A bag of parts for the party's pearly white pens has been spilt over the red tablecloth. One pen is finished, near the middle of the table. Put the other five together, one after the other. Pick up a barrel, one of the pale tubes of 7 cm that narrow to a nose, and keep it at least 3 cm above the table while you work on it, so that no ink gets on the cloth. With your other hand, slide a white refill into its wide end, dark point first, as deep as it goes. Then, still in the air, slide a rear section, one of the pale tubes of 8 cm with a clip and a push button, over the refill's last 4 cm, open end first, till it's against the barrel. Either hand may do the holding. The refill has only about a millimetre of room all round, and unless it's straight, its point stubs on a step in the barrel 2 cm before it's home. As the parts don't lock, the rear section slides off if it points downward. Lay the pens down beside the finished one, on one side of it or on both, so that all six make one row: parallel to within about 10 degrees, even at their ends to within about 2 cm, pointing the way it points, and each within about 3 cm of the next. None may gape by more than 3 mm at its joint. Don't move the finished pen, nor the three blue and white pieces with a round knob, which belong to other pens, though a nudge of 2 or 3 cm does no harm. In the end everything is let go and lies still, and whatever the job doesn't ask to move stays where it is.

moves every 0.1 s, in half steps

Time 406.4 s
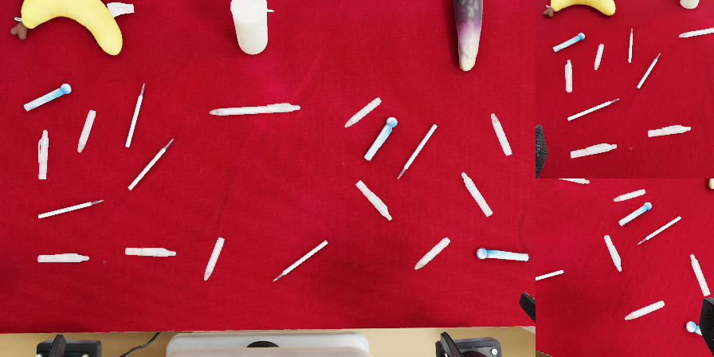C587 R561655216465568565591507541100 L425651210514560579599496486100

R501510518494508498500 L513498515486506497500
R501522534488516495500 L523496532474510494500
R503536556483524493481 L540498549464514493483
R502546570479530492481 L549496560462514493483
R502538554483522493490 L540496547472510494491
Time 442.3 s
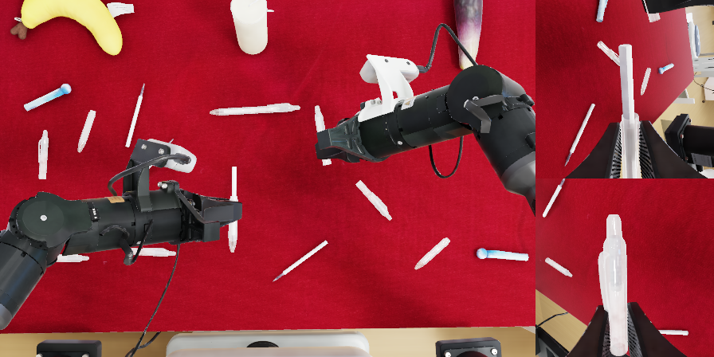C587 R513674266436576486575565512010 L487664246581558510559422481009

R414448523498512526491
R434456521500510520491
R432456521502510522491
R428456520502512524491
R420454520502512524491
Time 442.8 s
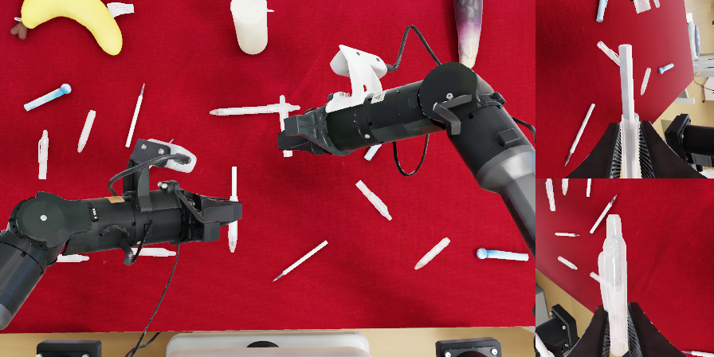C587 R501669268427568489568573506010 L487664246581558510559422481009

R436458517500510520491
R445462512501508518491
R453466508503508516491
R453466506503506516491
R459468505503506514491
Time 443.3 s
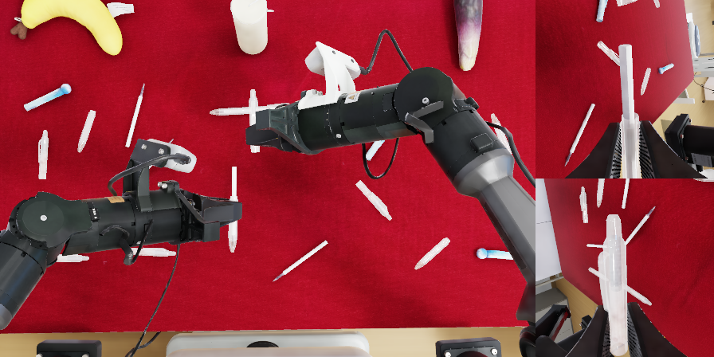C587 R490665269421560493560580501010 L487664246581558510559422481009

R466472503503504514491
R475478506503502510491
R482482501503502508491
R485486493501500508491
R485486489501502508491
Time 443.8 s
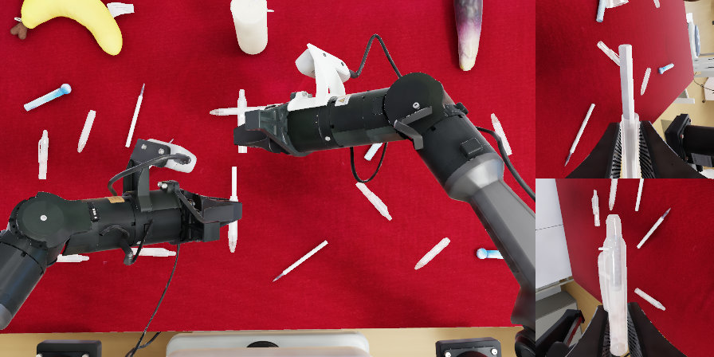C587 R487664268419558494558582499010 L487664246581558510559422481009

R483484487503500508491
R485480489505500506491
R488476495505500506491
R492476499505500506491
R494476502504500506491
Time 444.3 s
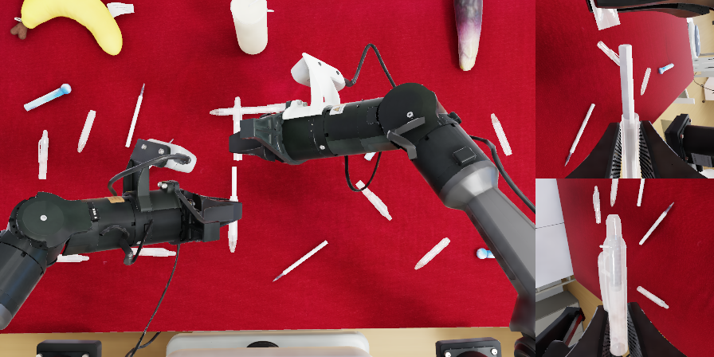C587 R485664267418557495557582499010 L487664246581558510559422482009

R494478502504500506491
R494478502504500506491
R496480502504500506491
R496486500
R498494500
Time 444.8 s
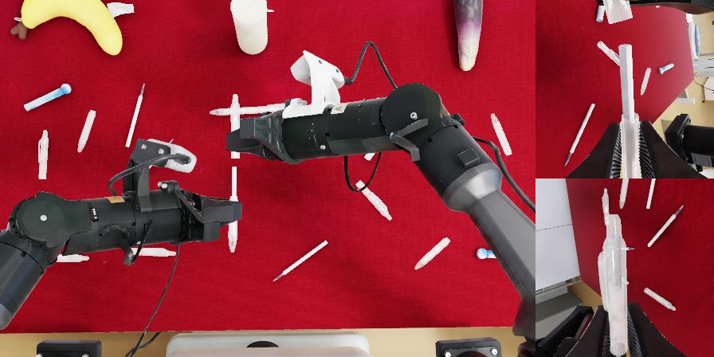C587 R485662267417555496555583500010 L487664246581558510559422482009

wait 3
R498504500
R498506500
R498506494
R497508488
R499508488
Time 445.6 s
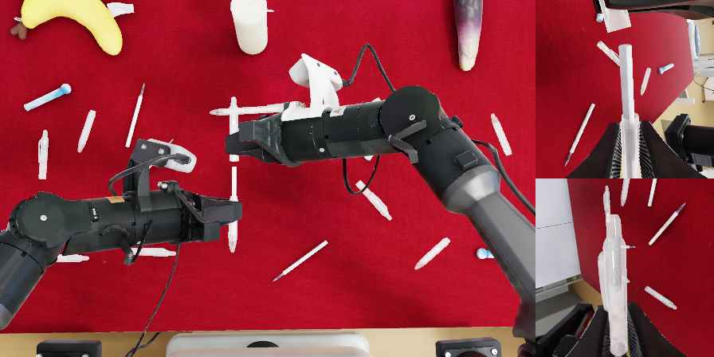C587 R484662266416555495555584500010 L487664246581558510559422482009

R499506490
R501504490
R501504488
R501504488
R501500490
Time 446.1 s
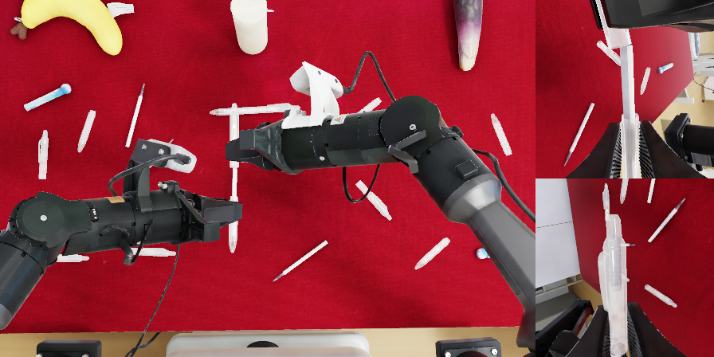C587 R485662264416554497555584500010 L487664246581558510559421481009

R501496488
R501494486
R501494486
R501494484
R503494488
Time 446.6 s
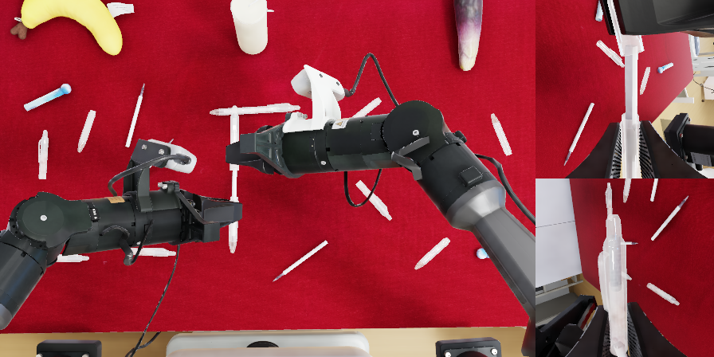C587 R485661263416554497554584500010 L487664246581558510559421481009

R501496488506500498491
R501500488516500497491
R499502486524502498491
R499502490530504500491
R497504490530506500491
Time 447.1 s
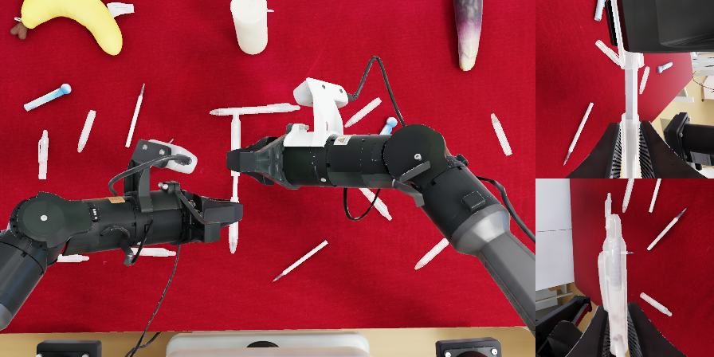C587 R485661261417555505555583509010 L487664245581558510559421481009

R497506490528506500491
R499506490520504500491
R501504490510502501491
R503504488
R501506486
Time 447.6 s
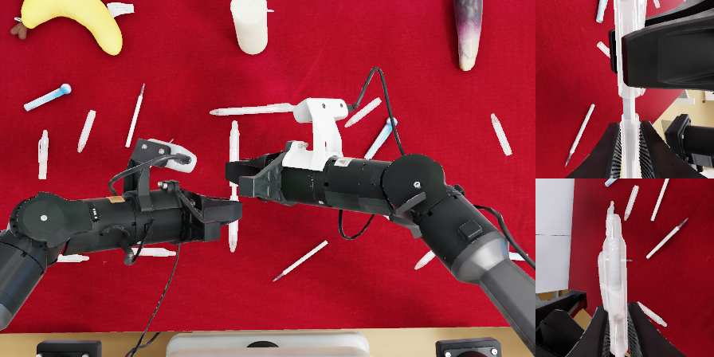C587 R485661258416553512555582518010 L487664246581558511559422481009

R501506490
R501506488
R501504488
R503504490
R501504488
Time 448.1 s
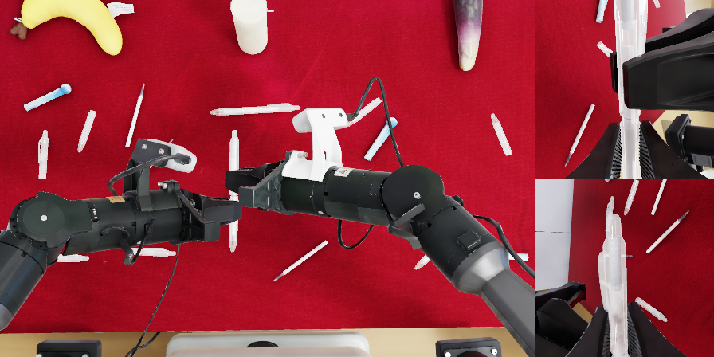C587 R485662256416553512555582518010 L487664246581558511559422481009

R501504486
R501506488
R501504490
R501504490
R501504490
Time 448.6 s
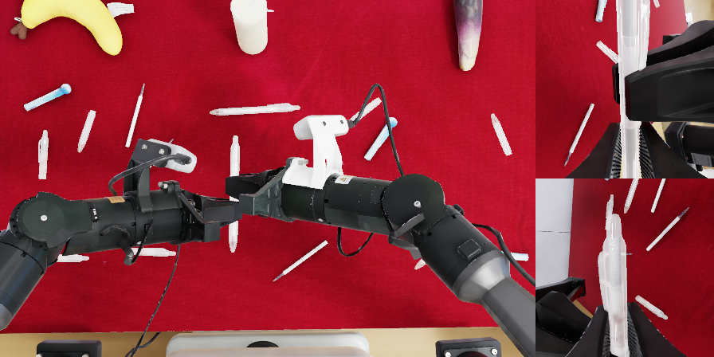C587 R485662254416553513555582517010 L487664246581558510559422481009

R501504492
R501506492
R501506492
R501506492
R499506492
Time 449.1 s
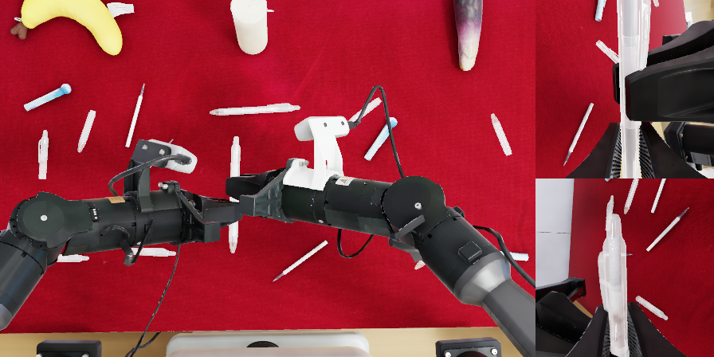C587 R485662254416553514555582517010 L487664245581558510559421481009

R498506494
R500504494
R500504494
R500504494
R500504496
R498502496
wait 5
R500502498496500500491
hold
hold
hold
hold
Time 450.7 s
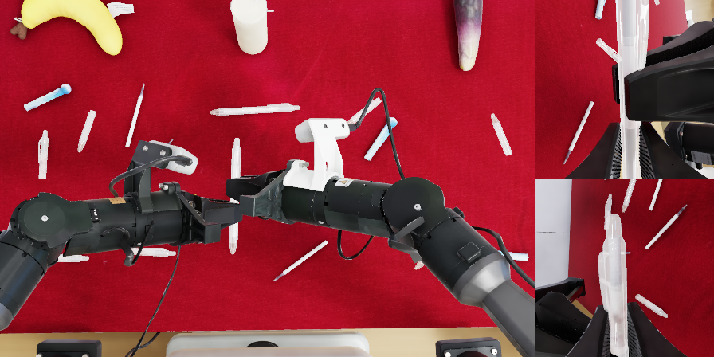C587 R485663253417553513555582516010 L487664245581558510559421481009

R498500498
R498500496496500500491
hold
hold
hold
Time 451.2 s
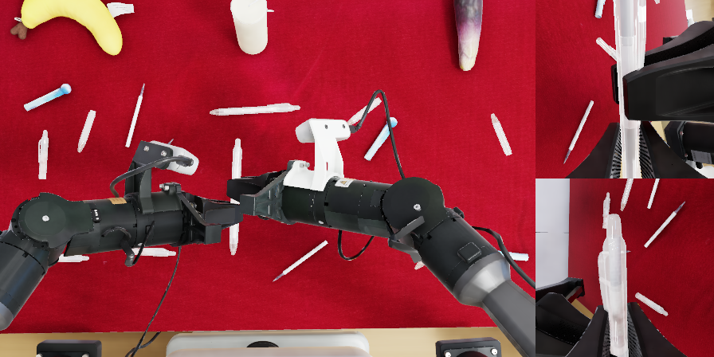C587 R485663253417554513555582514010 L487664245581558509559421481009

hold
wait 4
R498498504
R499496510
R499496512
R499496510500500502517
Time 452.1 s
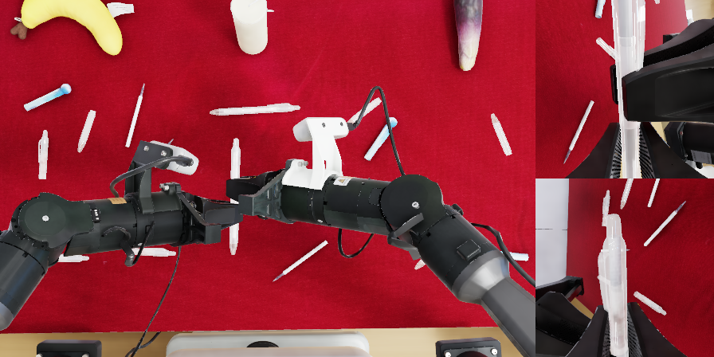C587 R485663253417555512556582516010 L487664245581558509559421481009

R501498510500502502517
R501496510500504502513
R505496516502506500500 L500500494
R505496516502506500500 L500500494
R503496516502506500500 L500500494
R503496516502506500500 L500500494
R503498514 L500500494
R502498520 L500500494
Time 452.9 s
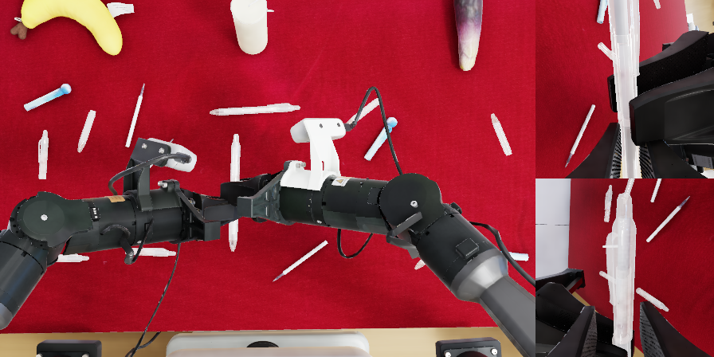C587 R484663252416554510555582516026 L487664246580558511559422481009

R502498524 L500500494
R502498526 L500500494
R502500520 L500500494
R505502514 L500500496
R505502506 L500502496
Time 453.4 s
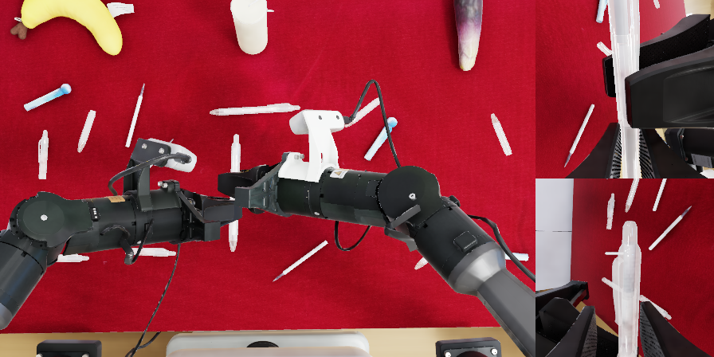C587 R484662255416553511555582515026 L487664246581558511559422481009

R505504506 L500502496
R505504506500502496475
R505504506500502496474
R504502506500502498488
R500498502500500500491
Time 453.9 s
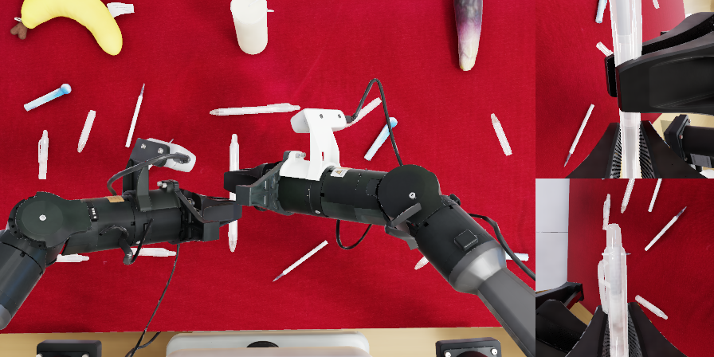C587 R484663255417555512556582515010 L487664246581558511559421481009

R500498502500500500491
R500500502500500500491
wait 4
R500502494
R501502488
R499504482
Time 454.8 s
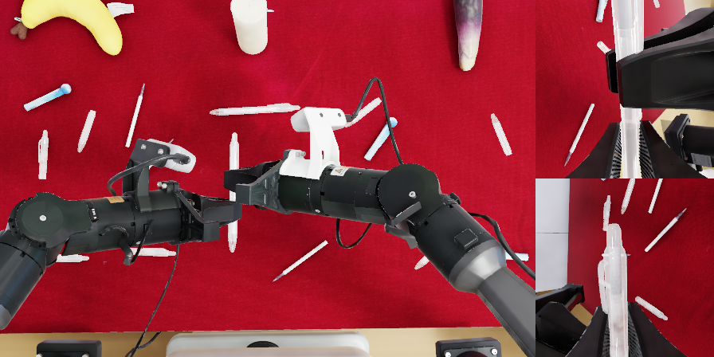C587 R484663256417555512556582515010 L487664246581558511559422481009

R500504480
R501502484
R501500488
R501500488
R501500488
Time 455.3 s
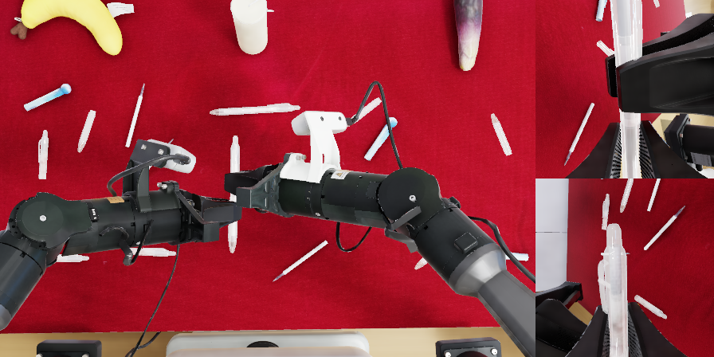C587 R484663255417555512556582515010 L487664246581558510559421482009

R501500488
R501502490
R499502492
R499502492 L500500504
R498502494 L500500504
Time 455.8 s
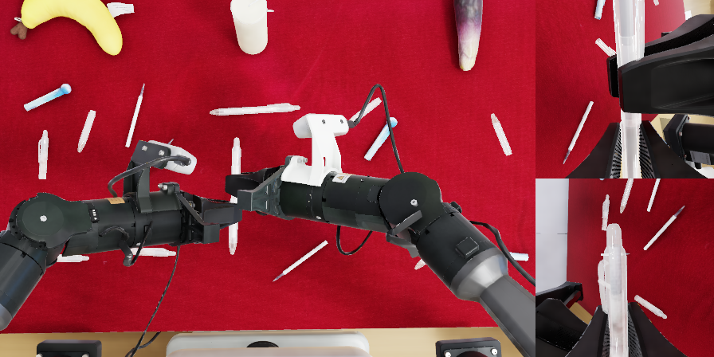C587 R485663254417555513556581515010 L487664245581558509559421482009

R498502494 L500500504
R498500494 L498500504
R498500494 L500500504
R498500496 L500500504
R498500496 L500500504
R498500496
R498500496
R498500496
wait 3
R498500502
R500498506
R500498506500500500517
R498498506500500500517
R499498508500500500513
R503498518 L501498492
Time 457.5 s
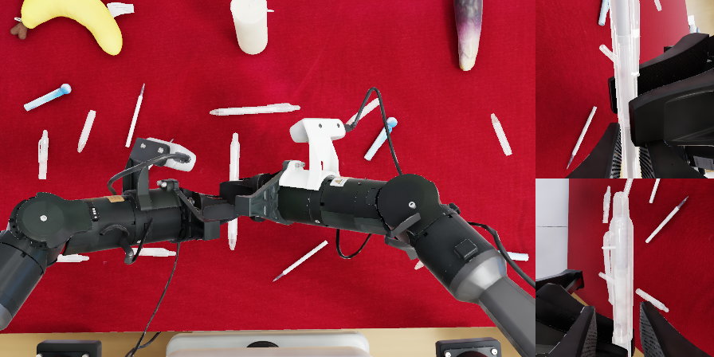C587 R484663252417555510556582514026 L486664247580559512560422481009

R502498520 L503498492
R502498520 L503500492
R523486516 L503500492
R543474512 L500498494
R555476515502508496500 L506506498505514506491
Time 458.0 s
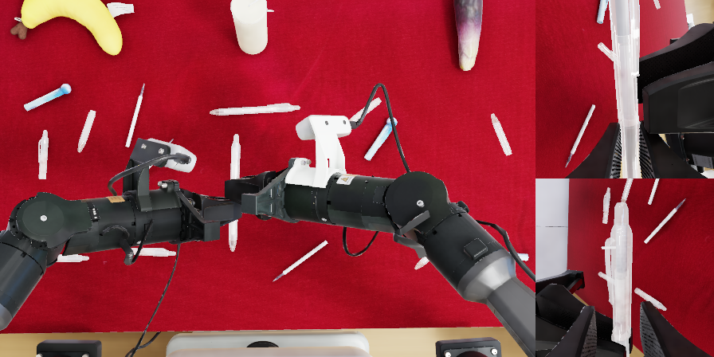C587 R486662253417555510556581515026 L487664246580558511559422481009

R561488519499514492500 L512514503511526515491
R564514529495524482500 L513524507516536521491
R567530538492532475500 L514530505518540524491
R570540548490536469500 L512534505520542526491
R572544554491540467500 L509536507520542526491
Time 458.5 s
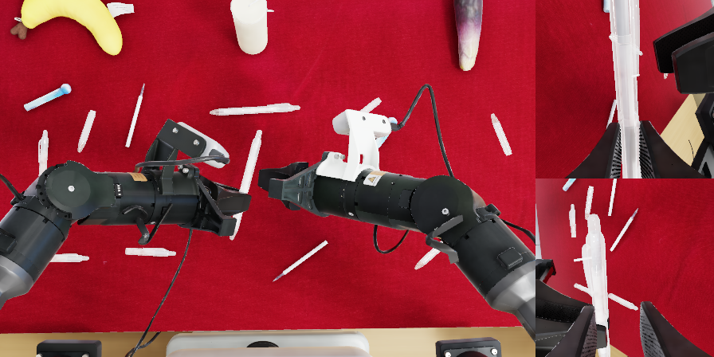C587 R497663256425565516566575505026 L489667249575567501562431463009

R570542558490542469500 L507538511520542526491
R567538564492542469500 L505540512520542526491
R565540565492540471500 L501540516520542528491
R565542565490540471500 L501542518522540528491
R565544565488540471500 L498542522522540528491
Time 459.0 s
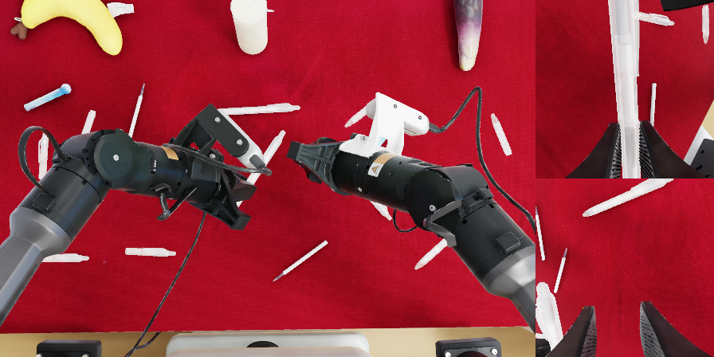C587 R510674265450583524581555479026 L490676253560580491558450436009

R563544563488540471500 L496544524522540528491
R563546559484538473500 L494544528520540530491
R562546555482538474500 L493544532522538530491
R562548555480536474500 L491544535522538530491
R562548553480536476500 L491544537522538530491
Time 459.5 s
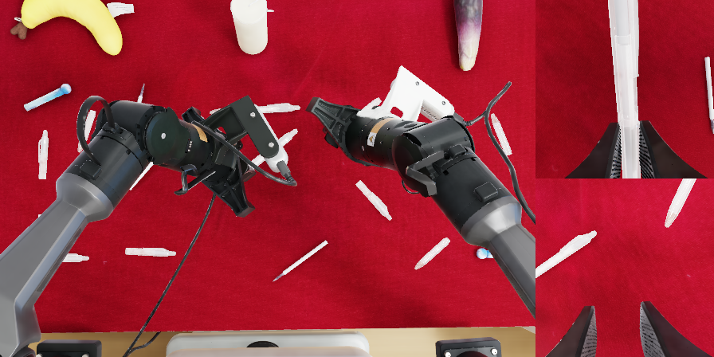C587 R522684275473594521582534453026 L489685260541591489547469417009

R560550553480536476500 L491544541521536532491
R560552551478536478500 L490542543521536532491
R558554549478536478500 L490542545523536532491
R556556547476534478500 L490542549523536532491
R551556542476532480500 L490542551523534532491
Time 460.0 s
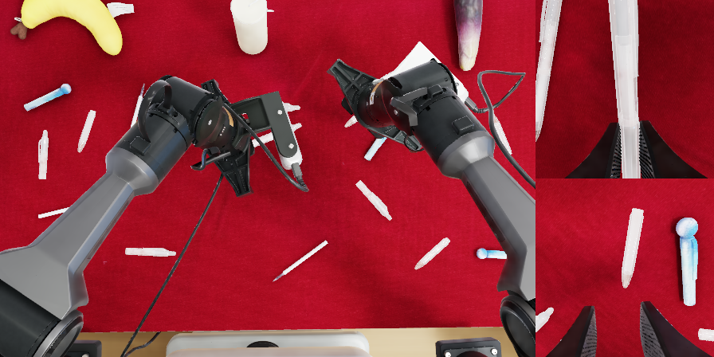C587 R532696284493599508573511432026 L486694269519598495530489405009

R545554534477530484500 L492538550522532530491
R534540525485522489500 L495528538518524524491
R523528518491516493500 L497524532516520519491
R513520513496510498500 L498520528515518517491
R509516511500508500500 L500520528513516515491
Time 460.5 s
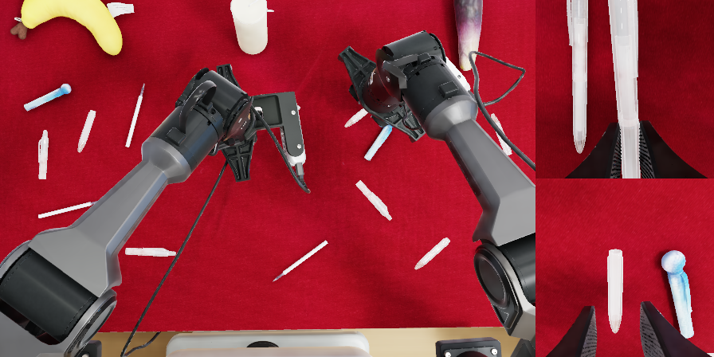C587 R536703287500600498566498425026 L485700276505600502518501402009

R509514511500506500500 L500518524511516513491
R507510513 L500512520509512511491
R505506512 L501510514507510507491
R505502510 L503512510507508507491
R505500510 L505514510508508505491
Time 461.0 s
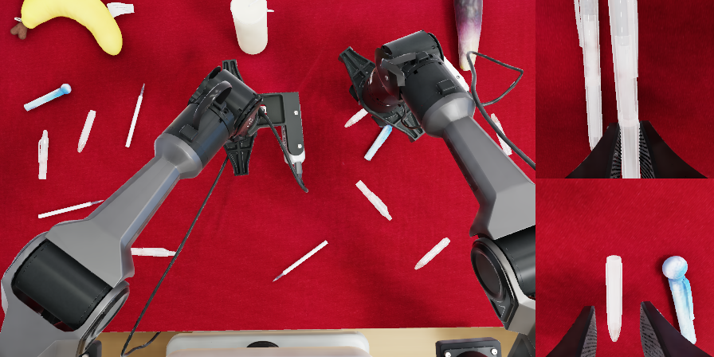C587 R537705287500600496565497424026 L484703279499600505512505401009

R505500510 L505514510508508505491
R505500510 L505510510508508503491
R505500508 L507502511508506501491
R502500506 L509498509506506500491
R500500506 L509498507506504500491
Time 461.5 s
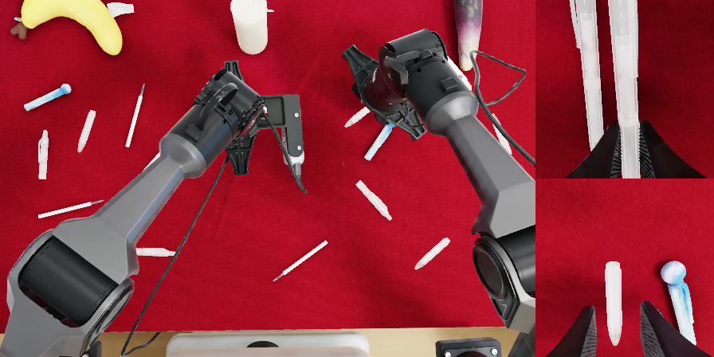C587 R538705288500600496564497423026 L484706279497600506510506401009

L507498507506504500491
L508498505506504500491
L506498504
L504498504
hold
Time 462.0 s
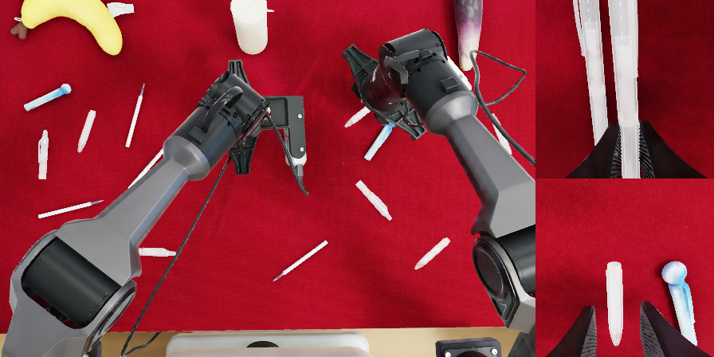C587 R538705288500600497564497423026 L485706280497600509508509401009

hold
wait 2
L498512500
L494524502
L492534503
L490542503
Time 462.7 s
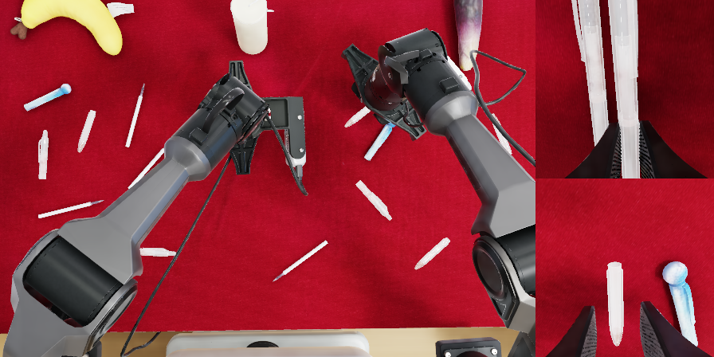C587 R538705288500600497564497423026 L485707280498600510507510401009

L490540501
L490536501
L490526503
L490520503
L492512503
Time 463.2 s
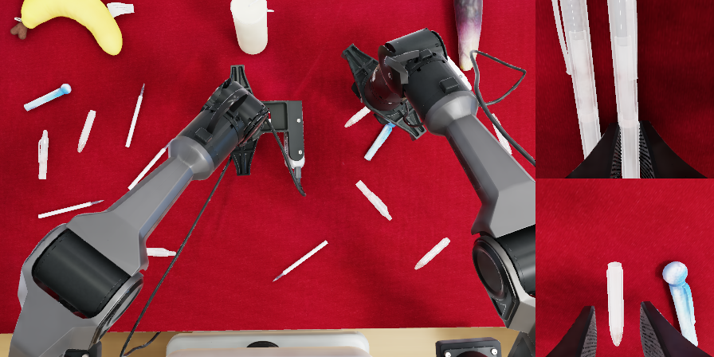C587 R538705288500600497564497423026 L485713280498600510507510401009

L492508501
L494508502
L496508502
L496506502
L498506502
L498506502498498500514
L496506502498498500508
L496506500498498500505
L494506500
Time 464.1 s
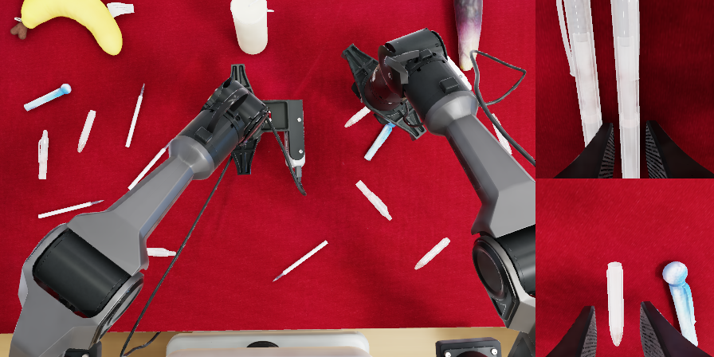C587 R538705288500600497564497423026 L485713281498599510507510401018

L494506500
L494506500
L496490500
L496476500
L498458500
L498444500
L490434495500494500500
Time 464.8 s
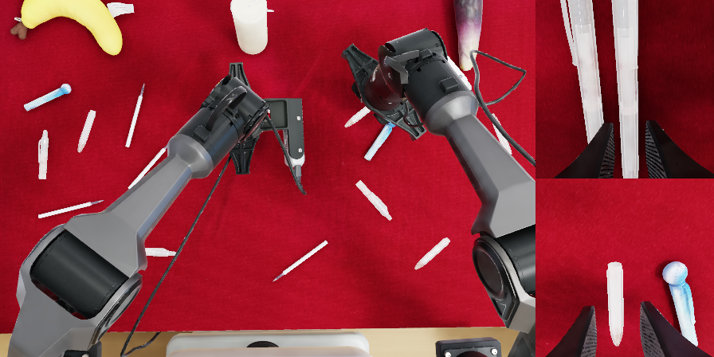C587 R538705288500600497564497423026 L484710280497600509507509401017

L483432493500488498500
L462442479498476498500
L441454465496466498500
L446470468496470498500
L444476467496468496504
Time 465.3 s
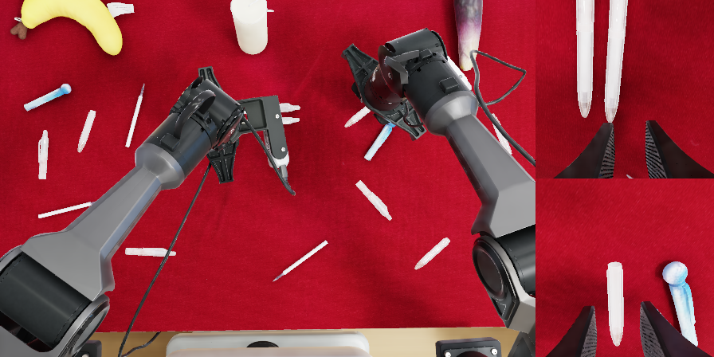C587 R538705288500600497564497423026 L475702275494600506521507403018

L440478467498464496500
L454480472498468494500
L450482472498466494500
L444484467498464494500
L454484472500468494500
